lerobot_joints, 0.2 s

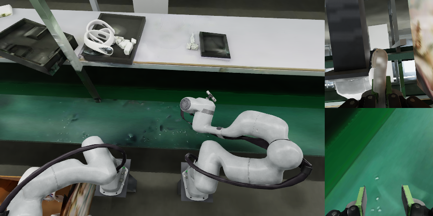R joints -104 54 112 -161 -95 99 123, 419 -328 177, 38 -52 -76, -81 -59 0, 54. L joints 126 65 44 -102 -38 72 26, -300 393 -11, 93 -3 -36, 6 100 8, 12. Camera -171 -46 1211, 49 2 -87, 5 -100 1
{"right_j1.pos": -103.5, "right_j2.pos": 53.8, "right_j3.pos": 111.6, "right_j4.pos": -160.6, "right_j5.pos": -94.9, "right_j6.pos": 98.8, "right_j7.pos": 123.2, "right_grip.pos": 62, "left_j1.pos": 125.7, "left_j2.pos": 64.8, "left_j3.pos": 44.1, "left_j4.pos": -102.1, "left_j5.pos": -37.9, "left_j6.pos": 71.5, "left_j7.pos": 25.8, "left_grip.pos": 13}

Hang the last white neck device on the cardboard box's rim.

{"right_j1.pos": -103.5, "right_j2.pos": 53.8, "right_j3.pos": 111.6, "right_j4.pos": -160.6, "right_j5.pos": -94.9, "right_j6.pos": 98.8, "right_j7.pos": 123.2, "right_grip.pos": 62, "left_j1.pos": 127.8, "left_j2.pos": 68.4, "left_j3.pos": 42.2, "left_j4.pos": -98.7, "left_j5.pos": -39.8, "left_j6.pos": 72.9, "left_j7.pos": 26.0, "left_grip.pos": 0}
